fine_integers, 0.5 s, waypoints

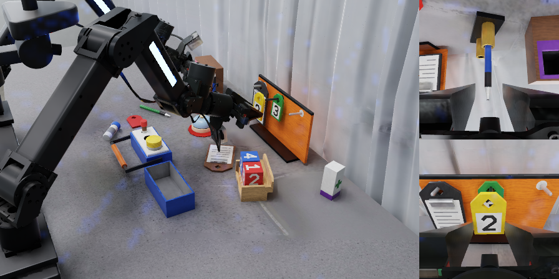R 585 -62 113, 93 -8 -35, -9 -100 -1, 43. L 578 196 115, 83 -25 -50, 29 96 0, 34. Camera 23 -833 611, 41 74 -53, 87 -49 0
58543,-6158,11274,25435,-1175,17706,4336,57829,19572,11534,3103,20745,-1787,3378

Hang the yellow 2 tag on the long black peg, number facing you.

59360,-6550,11033,25402,-1185,17792,3292,57830,19580,11539,3104,20747,-1781,3356
